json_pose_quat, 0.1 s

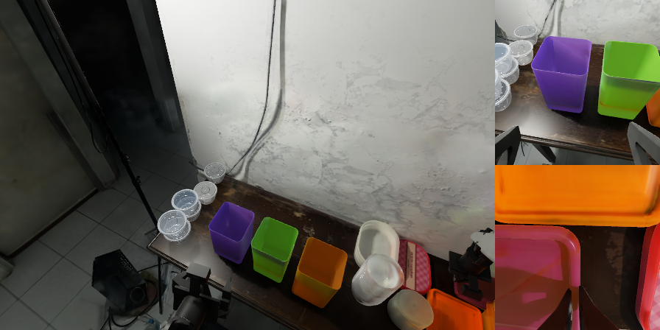R 480 -651 49, -7 -12 -99, 49 86 -14, 6. L 395 148 283, 86 -25 -43, -29 -96 -1, 88. Base. Camera 156 60 902, 71 0 -70, 0 -100 0
{"right": {"position": [0.480, -0.651, 0.049], "rotation": [0.019, -0.255, -0.964, 0.066], "gripper": 0.006}, "left": {"position": [0.395, 0.148, 0.283], "rotation": [0.073, 0.838, -0.124, 0.526], "gripper": 0.088}, "base": [0.000, 0.000, 0.000]}

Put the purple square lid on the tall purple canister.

{"right": {"position": [0.490, -0.621, 0.050], "rotation": [0.018, -0.244, -0.967, 0.074], "gripper": 0.000}, "left": {"position": [0.395, 0.148, 0.282], "gripper": 0.090}, "base": [0.000, 0.000, -0.001]}
